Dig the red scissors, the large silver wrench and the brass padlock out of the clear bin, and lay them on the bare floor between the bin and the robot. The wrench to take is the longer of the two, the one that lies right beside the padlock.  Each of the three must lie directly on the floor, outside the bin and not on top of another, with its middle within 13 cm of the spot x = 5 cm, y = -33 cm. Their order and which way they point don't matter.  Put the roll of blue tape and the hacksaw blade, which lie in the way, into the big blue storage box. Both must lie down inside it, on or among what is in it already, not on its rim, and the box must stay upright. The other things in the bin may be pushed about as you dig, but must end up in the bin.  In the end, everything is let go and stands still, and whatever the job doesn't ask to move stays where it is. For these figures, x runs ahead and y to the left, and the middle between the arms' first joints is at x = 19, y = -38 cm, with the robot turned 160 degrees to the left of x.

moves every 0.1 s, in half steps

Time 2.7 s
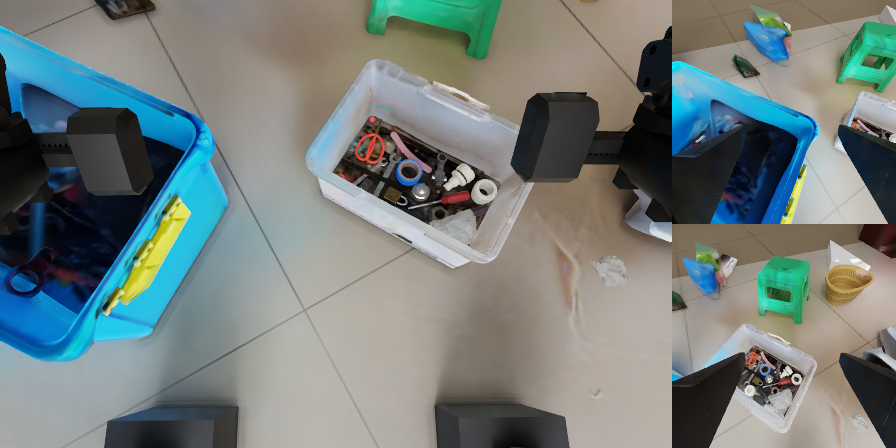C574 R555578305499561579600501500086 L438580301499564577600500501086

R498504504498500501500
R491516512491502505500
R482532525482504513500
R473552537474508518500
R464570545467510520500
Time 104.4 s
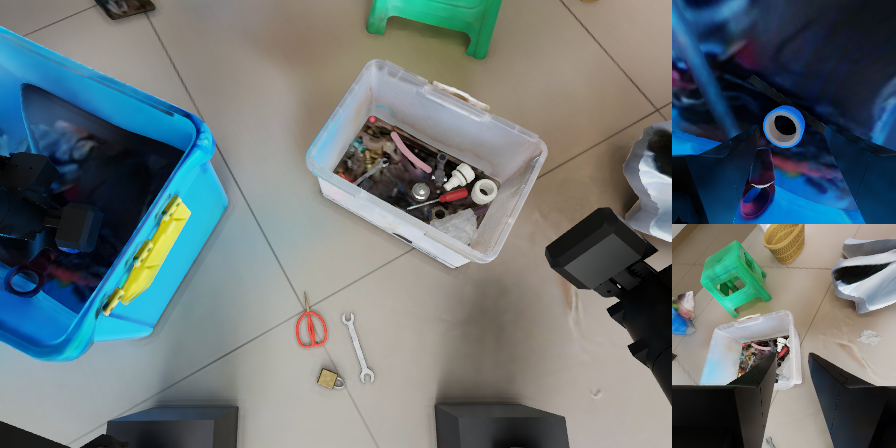C574 R568601278514566574580536452029 L393654296502599511599499483061

L493402509
L499384503
L504376495
L508376486
L512388481
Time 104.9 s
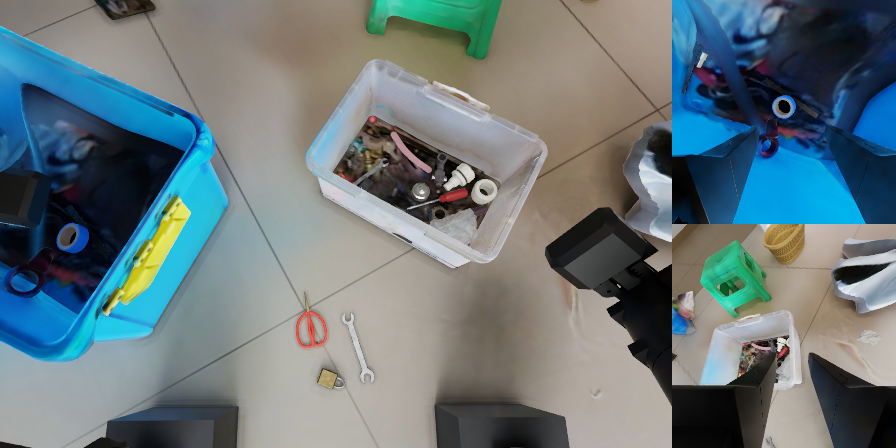C574 R568601278514566574580536452029 L393625296502599511599499483061

L509412480
L508446486
L503478493
L500494500
hold
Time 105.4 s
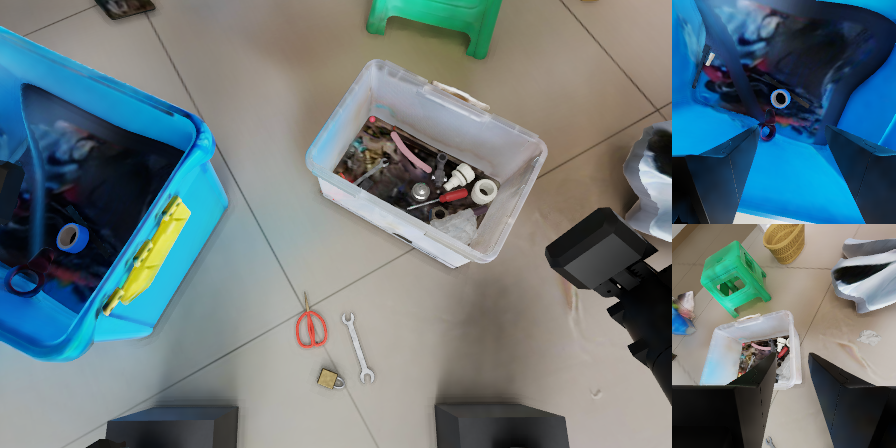C574 R568601278514566574580536452029 L394616294502599511599499484061

hold
hold
hold
hold
hold
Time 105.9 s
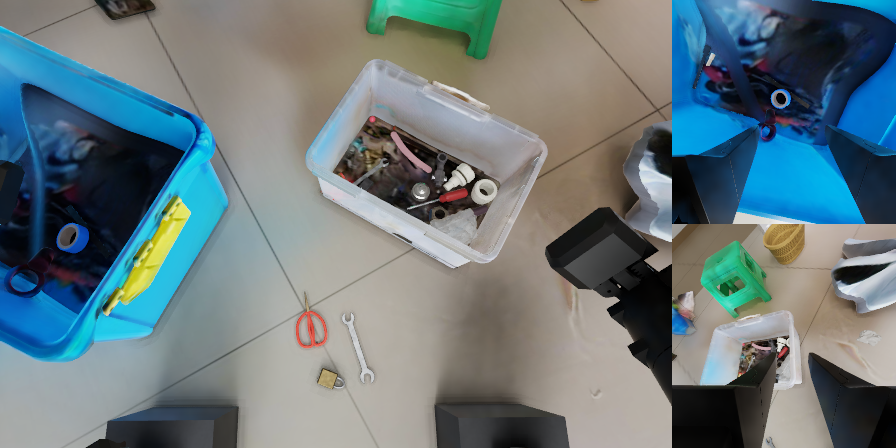C574 R568601278514566574580536452029 L394616294502599511599500484061

hold
hold
hold
hold
hold
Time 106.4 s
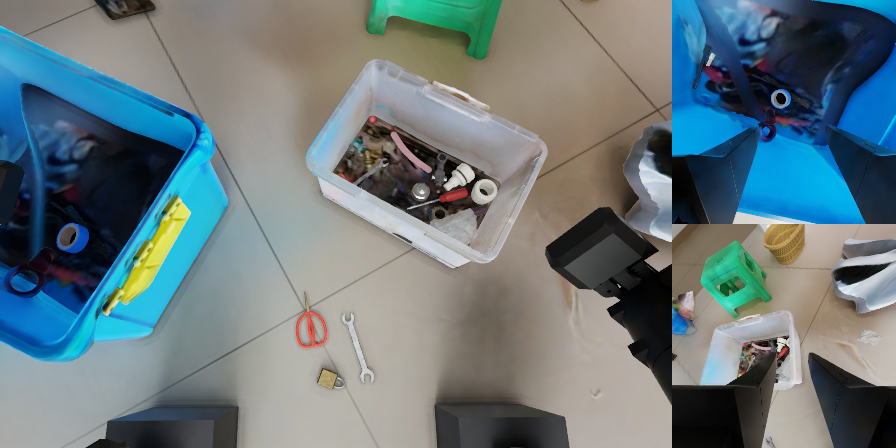C574 R568601278514566574580536452029 L394616294502599511599500484061

done
